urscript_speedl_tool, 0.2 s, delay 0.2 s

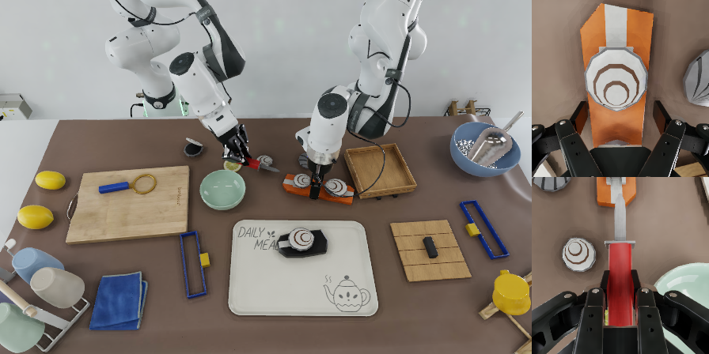R -54 800 640, 42 90 -11, -26 0 -96, 24. L 162 882 594, 1 100 0, 23 0 97, 80. Camera 891, 1 81 58, 100 -1 0

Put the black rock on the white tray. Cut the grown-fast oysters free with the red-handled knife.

speedl(in_tool([-0.091, 0.098, -0.051, 0.00, 0.09, 0.00]), a=5) # right
rq_move(255) # right
speedl(in_tool([0.002, 0.000, -0.057, 0.00, 0.00, 0.00]), a=5) # left
rq_move(23) # left
